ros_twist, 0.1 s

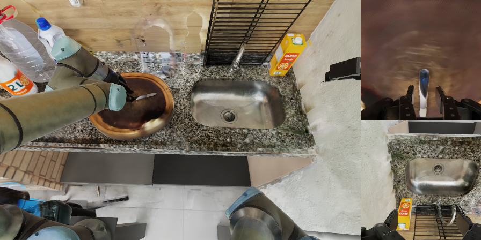R 371 -358 420, 49 -1 -87, -1 100 -1, 87. L 545 227 82, 13 -39 -91, 95 31 0, 36. Camera 87 -6 745, 46 2 -89, 3 -100 -1

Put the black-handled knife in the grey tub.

right_twist: {linear: {x: 0.000, y: 0.000, z: 0.000}, angular: {x: 0.00, y: 0.00, z: 0.00}}
right_gripper: {position: 0.087}
left_twist: {linear: {x: -0.003, y: 0.001, z: -0.031}, angular: {x: 0.00, y: 0.00, z: 0.00}}
left_gripper: {position: 0.036}
